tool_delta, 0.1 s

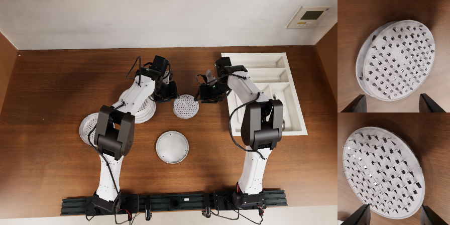R 157 869 395, -50 86 -4, 86 50 3, 40. L 39 847 395, 51 86 5, 86 -51 4, 42. Camera 931, 2 93 36, 100 -2 0

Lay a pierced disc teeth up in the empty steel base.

R496506501502499500501 L494485519505496498499
